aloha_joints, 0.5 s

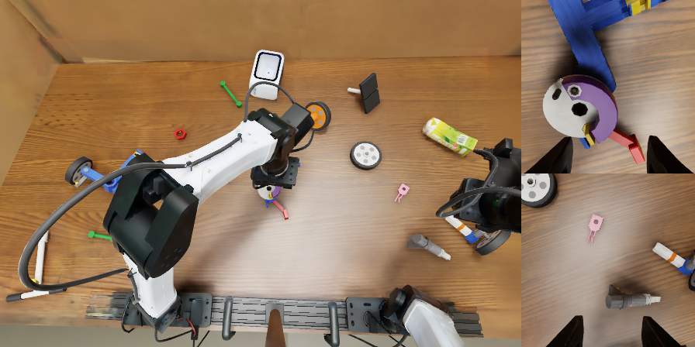R joints -28 63 66 -76 -6 -11, 199 -340 229, 32 -8 -94, -26 -97 -1, 38. L joints -39 115 86 -59 1 -30, 296 4 79, 1 -5 -100, -17 -98 5, 44. Camera 42 6 748, 38 5 -92, 2 -100 -5
[-0.672, 2.015, 1.499, -1.024, 0.024, -0.520, 0.43, -0.485, 1.091, 1.144, -1.330, -0.097, -0.195, 0.37]

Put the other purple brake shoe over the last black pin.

[-0.632, 1.900, 1.374, -1.005, 0.003, -0.511, 0.43, -0.358, 1.057, 1.066, -1.264, -0.134, -0.193, 0.96]
